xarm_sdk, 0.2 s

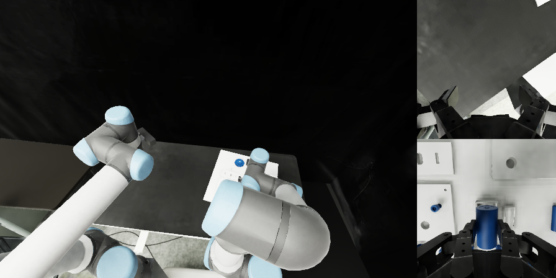R 390 -263 72, 1 -1 -100, -27 -96 0, 30. L 336 247 307, 3 0 -100, -68 -74 -2, 85. Camera -127 -43 964, 70 1 -71, 3 -100 3
right.set_servo_cartesian([389.6, -263.1, 72.0, 179.8, -0.4, -15.5])
right.set_gripper_position(297)
left.set_servo_cartesian([335.5, 246.5, 306.7, -178.8, -1.0, -42.6])
left.set_gripper_position(849)

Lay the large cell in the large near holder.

right.set_servo_cartesian([389.0, -263.1, 60.0, 179.8, -0.2, -15.5])
right.set_gripper_position(0)
left.set_servo_cartesian([335.5, 246.5, 306.6, -178.8, -1.0, -42.6])
